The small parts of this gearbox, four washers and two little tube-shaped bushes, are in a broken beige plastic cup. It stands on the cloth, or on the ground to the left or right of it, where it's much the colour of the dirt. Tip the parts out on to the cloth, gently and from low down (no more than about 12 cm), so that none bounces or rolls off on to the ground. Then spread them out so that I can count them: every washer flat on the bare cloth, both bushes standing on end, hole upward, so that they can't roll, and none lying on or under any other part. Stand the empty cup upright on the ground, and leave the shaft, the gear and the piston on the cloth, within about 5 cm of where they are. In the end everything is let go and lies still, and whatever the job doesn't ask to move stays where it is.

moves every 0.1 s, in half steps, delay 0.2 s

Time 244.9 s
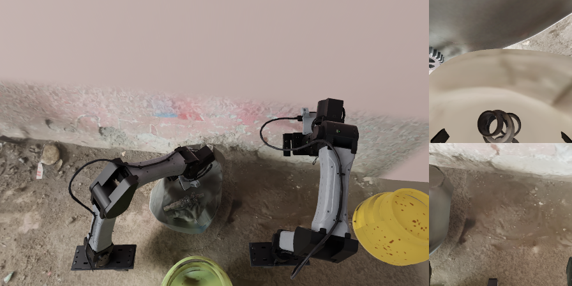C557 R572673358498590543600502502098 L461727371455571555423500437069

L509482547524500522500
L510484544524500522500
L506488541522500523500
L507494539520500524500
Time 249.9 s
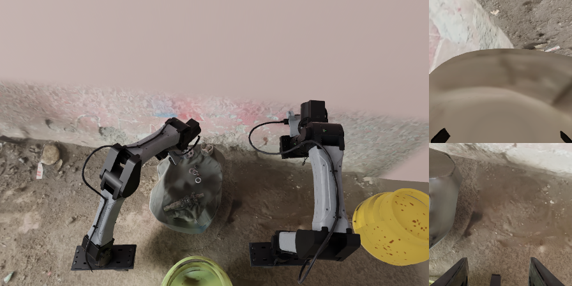C557 R561679358494592538599502512044 L438723387437571530455498411069

R450526511504490498500 L454522482483476442490
R446530513503490496500 L459526484487476440490
R443532514503490496500 L465528488489476441490
R439534516503488496500 L471532490493476439490
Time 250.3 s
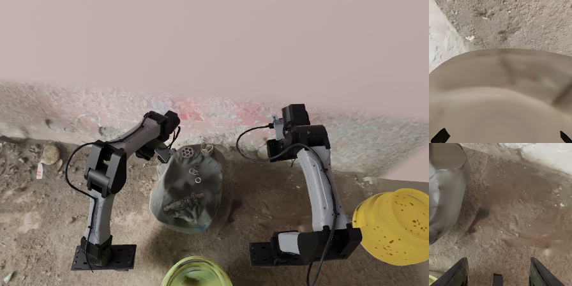C557 R552685358492593535598501520044 L427728384450586512470496405069

R440538518501488497500 L474532492495478438490
R438544519498488496500 L478534495499478438490
R436546519498488496500 L482532500503478437490
R435546518498488496500 L486534502506478437490
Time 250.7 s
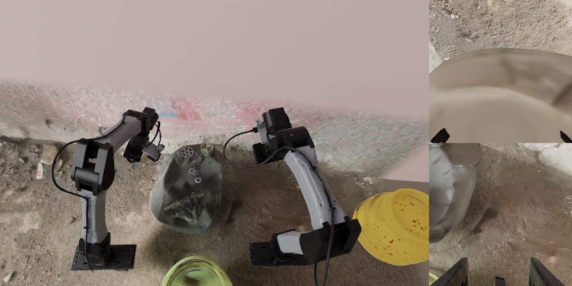C557 R542691359490594533596500530044 L417736382469595499485495401069

R435544518499488498500 L490534507509478436490
R435544518499488498500 L494534510512478437490
R434544516498488496500 L496536511514478438490
R434544516498486496500 L497540512516478437490
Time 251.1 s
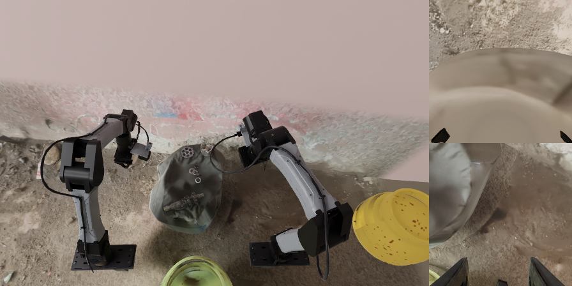C557 R532697360488595530593500537044 L411743381490599494499494400069

R436544515498486496500 L500544513518478436490
R438544514499486498500 L501550515519476438490
R438544514499488498500 L502556514519476438490
R439542511499488498500 L507560514522478439490
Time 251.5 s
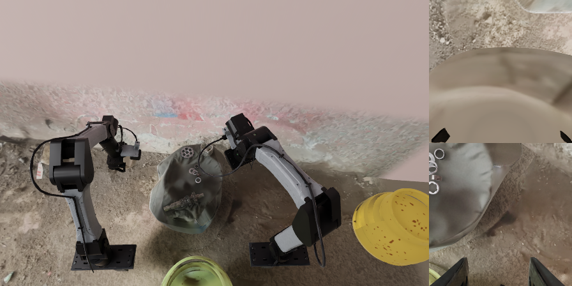C557 R520705362486596526588500547044 L405752380517599499515496401069

R439542511498488496500 L506558517523478438490
R442538512499488498500 L505552520529476440490
R441532515499488498500 L505550524531476441490
R442524517502488499500 L507546523534474442490
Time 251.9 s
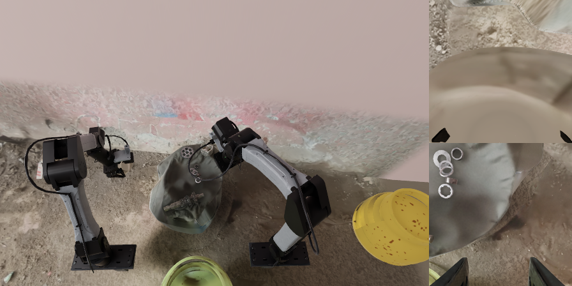C557 R511713362487597521585500553044 L402764379538592507529495404069

R440520518503488501500 L506544526537474442490
R444520513503488501500 L506544526539472443490
R448522512501488502500 L504544527540472445490
R454518511501488502500 L502548528539472452490
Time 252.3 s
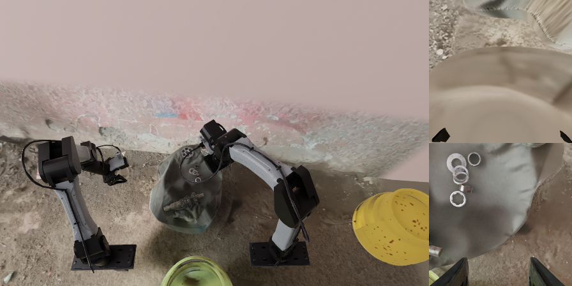C557 R503717363486597519581500558044 L400776378555581521542495410069

R459514511501488502500 L499550529536474460490
R462510509501490502500 L496546529535476466490
R461512507500488500500 L496546529532480474490
R459514506500488500500 L495548527530484479490
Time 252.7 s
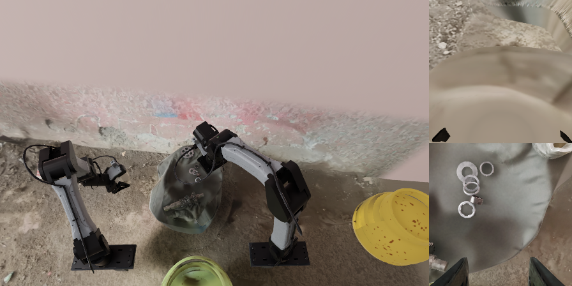C557 R499721364486597518579500561044 L399790378562569537555494417069

R466512503500490500500 L495522527525490483490
R468512502500490500500 L496512529525494488490
R468512502498490501500 L496504529523498489490
R467512505498490501500 L498504523522500490490
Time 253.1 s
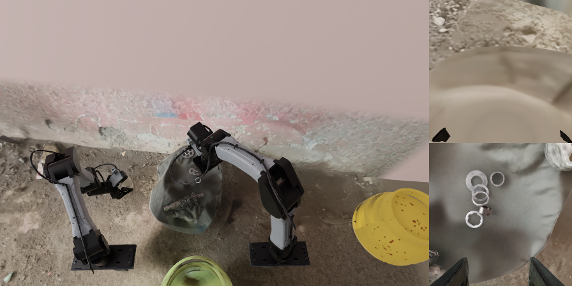C557 R495723365486598517577499564044 L398801378562565543561494421069

R466514503498490501500 L502506513516500488490
R470512501498490501500 L502504504510500493490
R471510500499490503500 L502504499507500497490
R473508500499490503500 L500504496505500497530
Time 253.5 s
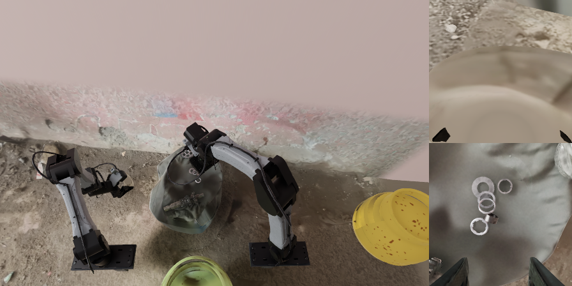C557 R491725366487598516575500566044 L398802382565559548561497421069

R473508500499492503500 L500504496505500497530
R476508500498492501500 L488476484500500504520
R478506500500492500500 L474444477496500511500
R482504500500492500500 L469436482496500511500
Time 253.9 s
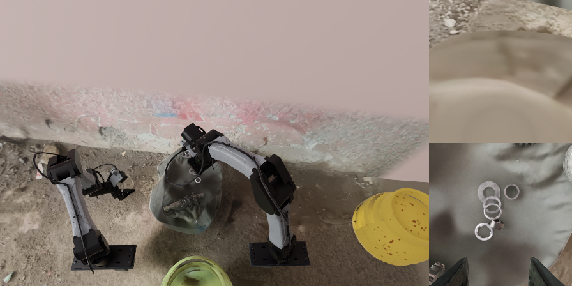C557 R489726366486598516574500567044 L398805381564561547561497421097

R484504499500494500500 L454414493499502516500
R484504499 L452408492499504521500
R486506498 L467422482496504515500
R488504499 L475418481491504518500
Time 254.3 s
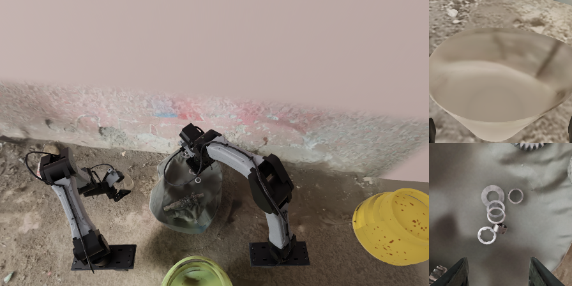C557 R488726366486598516573500568044 L393797377558569544562497422097

R488504499 L482416480489504519500
R488504499 L485412478486504518500
R488504499 L490412489490504516500
R489504501 L497426495491504513500
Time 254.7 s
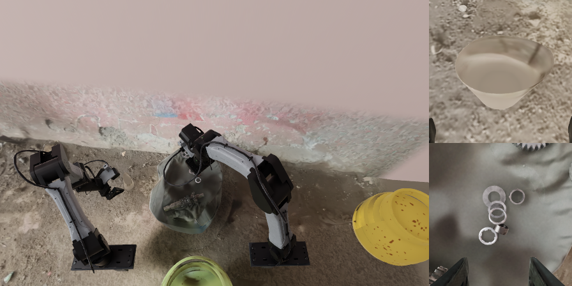C557 R488727366486598515573500568044 L388786374550578538562498422097

R494502501 L506440490491504509500
L513448489492504506500
L511452490494502505500
L508454494
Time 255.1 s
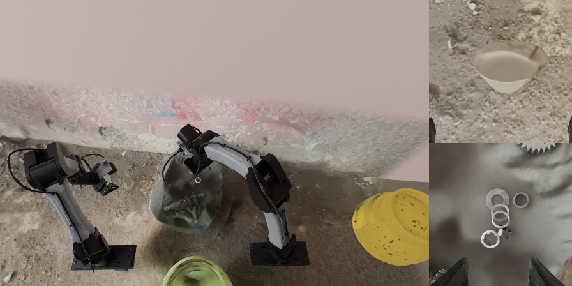C557 R487727366486598515572500569044 L386778374543584533562499421097

L508456498499500503500
L509458500499500503500
L512458501
L512458501500502500500
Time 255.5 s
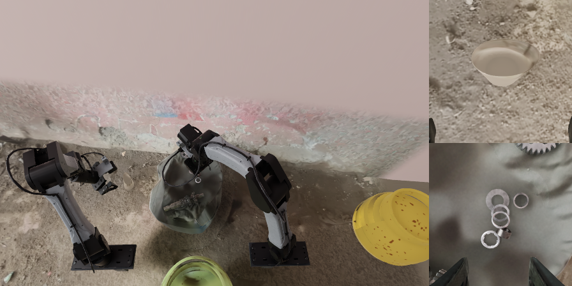C557 R487727366486598515572500570044 L386775373540587530562498421097

L510462502
L508468503
L508470507507502497500
L505468511508502498500
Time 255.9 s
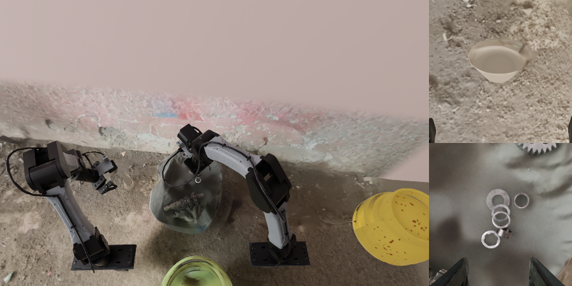C557 R487727366485598515572500570044 L386774372539588527562497421097

L506468513510502497500
L506468513510500497500
L505472511510500497500
L509484505506502495500
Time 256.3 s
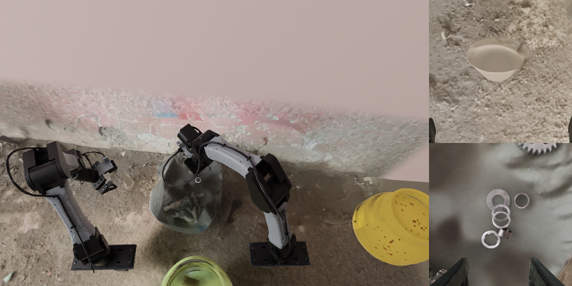C557 R487727366485598515572500570044 L386772373538588528562498421097

L510496502502502495500
L509502500
L506502499
L504504498
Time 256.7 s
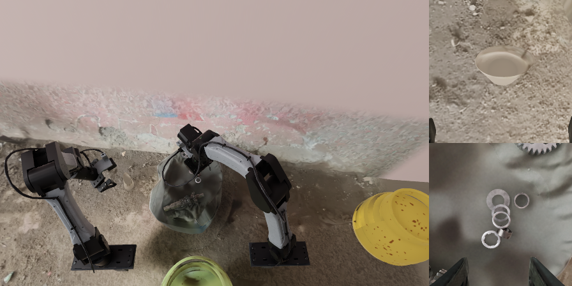C557 R487727366485598515572500570044 L386769374539587530562500421097

L501504497
L501504497
L501504497
L499504498
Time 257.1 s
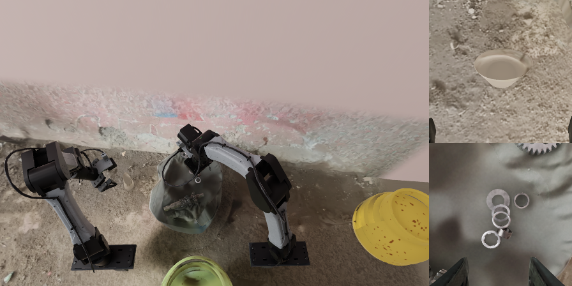C557 R487727366485598515572500570044 L387769374540587530561499421097

L499504498
L499504498
L499504498
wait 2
R496518506492500493491
R494534510485500487491
R494546510480500481495
R509542496481500483500
R517536490481500483500
R517526490483500484500
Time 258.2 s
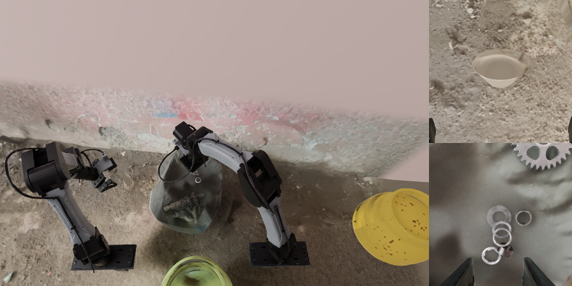C557 R483732369490599510572500570036 L387770374540587530561499421097

R512524497484500485500
R514528493484500485500
R519528489484500485500
R518526491484500485500
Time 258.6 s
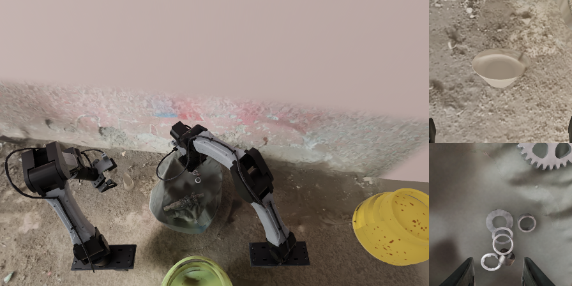C557 R482735370494600506572500570036 L387770374540587529561499421097

R517524494484502485500
R516520492487500486500
R521516488488500488500
R522512485490500489500
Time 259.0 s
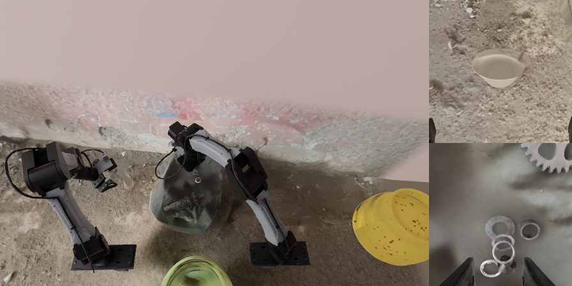C557 R481738371497600502572500570036 L387770374540587529561499421097

R521508488492502493500
R518508491492502493500
R518510491495502494500
R514508491495500494500
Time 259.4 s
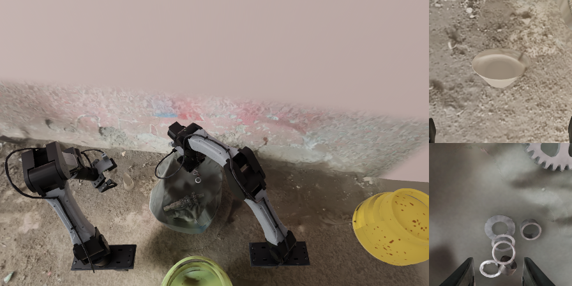C557 R482738370499600500572500570036 L387770374540587529561499421097

R510508493
R509508496
R507506497
R504504500
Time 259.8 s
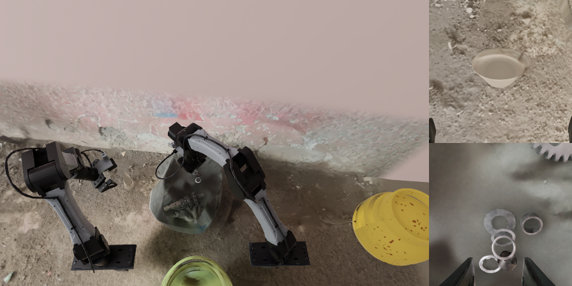C557 R483738369501600498572500570036 L387770374540587529561499421097

R504502500
R504502500
R503502501
hold
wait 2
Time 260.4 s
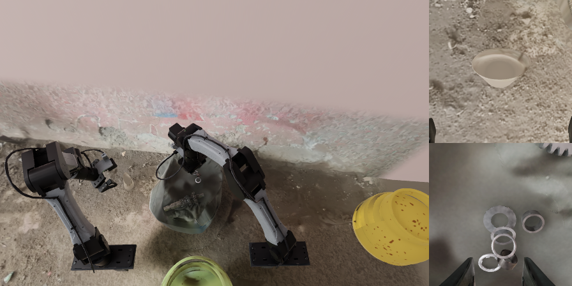C557 R483739369502600498571500570036 L387770374540587529561499421097

R505518502
R509538500
R507544501
R497534508
R489524514505500506500
R486526513505500506500
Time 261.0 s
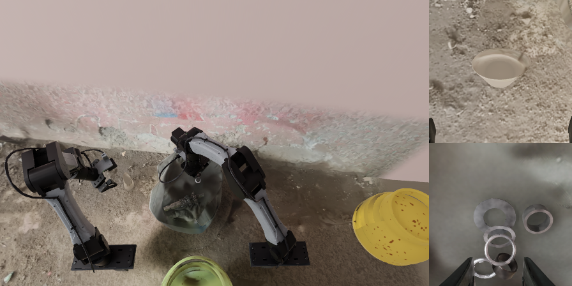C557 R486745367504600495572500570036 L387770374540587529561499421097

R491520509504500505500
R493514508
R494508505
R494508505
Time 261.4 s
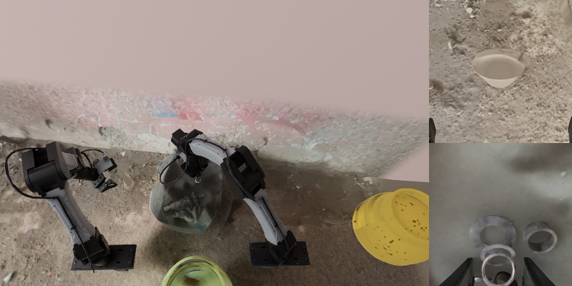C557 R486747368503600496571500570035 L387770374540587529561499421097

R494508505
R494508505
R494508505502500504495
R494508505502500504495
R495508504501500502495
R497508504501500502495
R497508504501500502495
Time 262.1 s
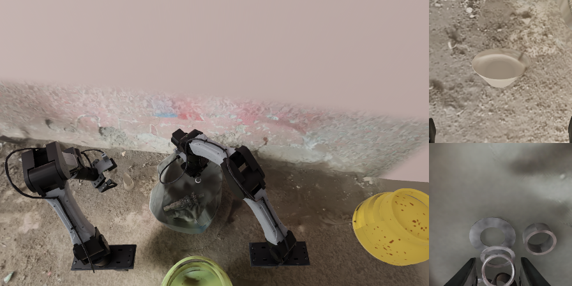C557 R485747368503600497571500570031 L387770374540587529561499421097

R499508503501500502495
R498508501500500500495
R500508500500500500495
R502508499500500500495
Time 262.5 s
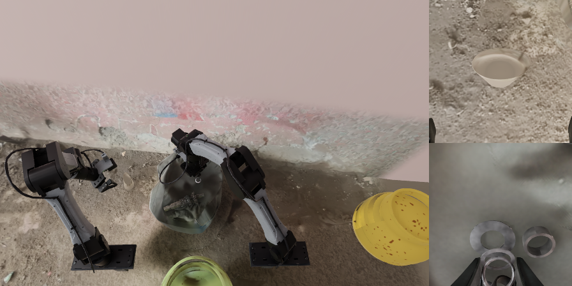C557 R485747369502600498571500570023 L387770374540587529561499421097

R502508499499500498495
R502508499499500498495
R501508497
R501508497
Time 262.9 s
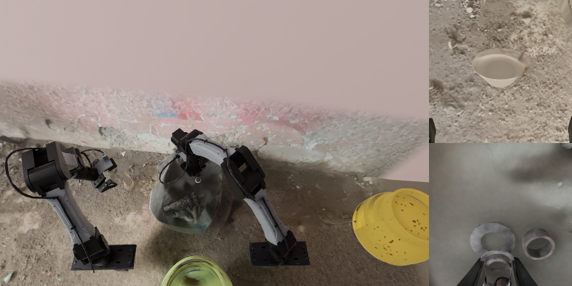C557 R485747369501600498571500570019 L387770374540587529561499421097

R501492497499500498508
R501476497
R501460497
R501444497
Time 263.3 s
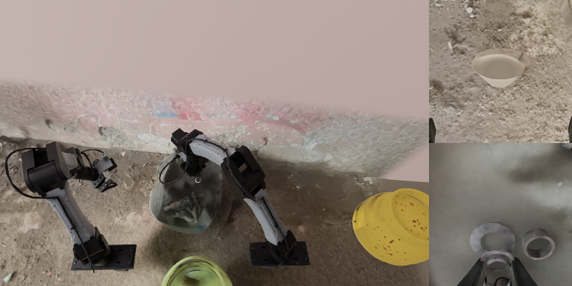C557 R485747369501600498571500570019 L387770374540587529561499421097

R500446500
R500452500
R501462497
R499464498
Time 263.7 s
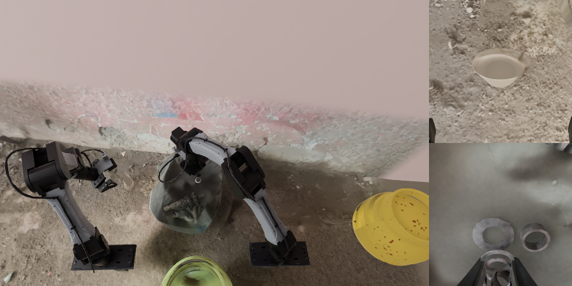C557 R485745369502600498571500570019 L387770374540587529561499421097

R498464501
R498464501
R496468502
R498474501
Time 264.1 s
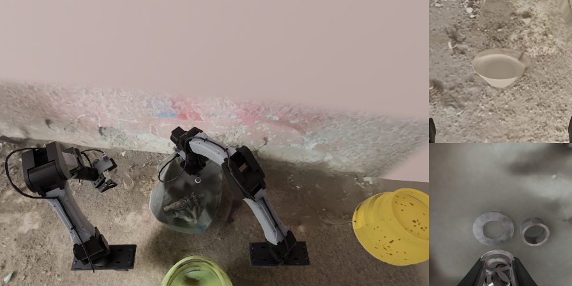C557 R485744369502600497571500570019 L387770374540587529561499421097

R498478501
R498482501
R496484502
R496486502
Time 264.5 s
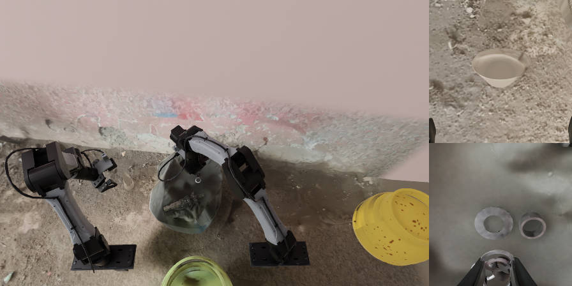C557 R485743368503600496571500570019 L387770374540587529561499421097

R496490502
R498496501
hold
hold
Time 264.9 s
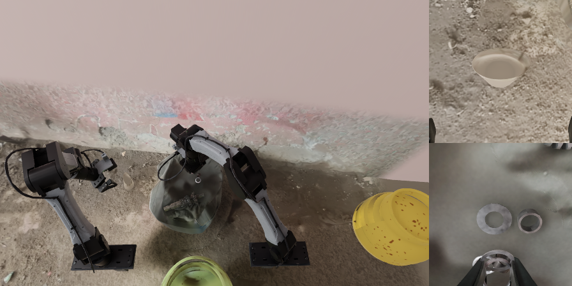C557 R485740369502600498571500570019 L387770374540587529561499421097

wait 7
R477504480
R455504462
R451504459
R450512460
R459522471
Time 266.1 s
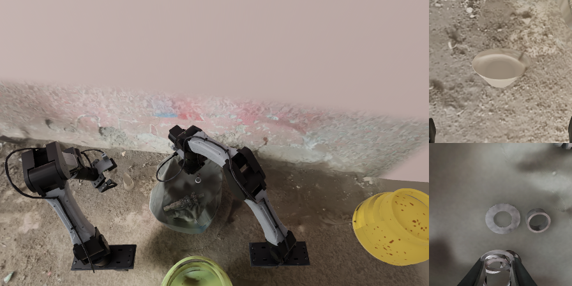C557 R481740365501600498571500571019 L387770374540587529561499421097

R477534484497506499500
R486542493497506499500
R492550497
R497560495496502495500
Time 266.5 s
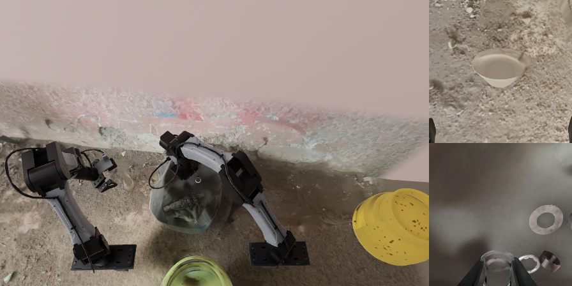C557 R477740362500600499571500571019 L387770374540587529561499421097

R501556493495502494500
R501548493495502494500
R501540493495502494517
R501538493495500494517
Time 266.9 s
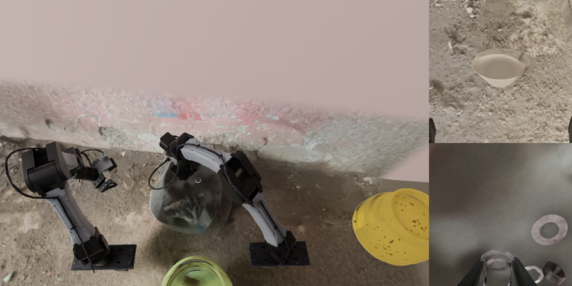C557 R476742362499600500572500570019 L387770374540587529561499421097

R501538493495500494510
R500538491495500494500
R500532491496500495500
R499518494
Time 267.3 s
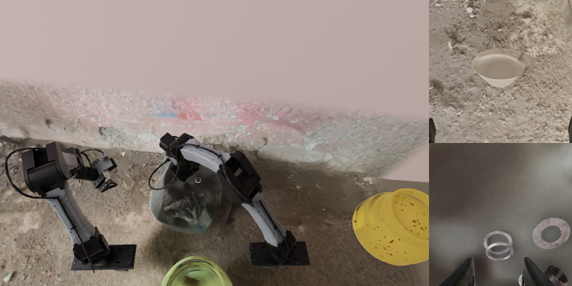C557 R476745362501600499572500570035 L387770374540587529561499421097

R498484496
R500458500
R510448506497512499500
R519440511495524498500
